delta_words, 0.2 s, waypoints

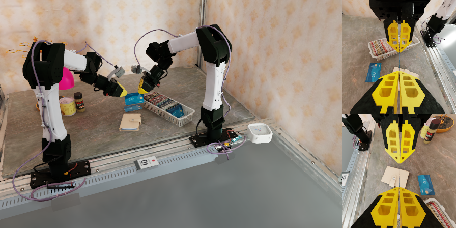R -133 554 1077, -65 70 -29, -29 11 95, 1. L -204 551 1056, 82 54 18, 28 -11 -95, 0. Camera 694, 0 53 85, 100 0 0

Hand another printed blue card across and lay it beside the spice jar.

R close 1 L right 0 open 22
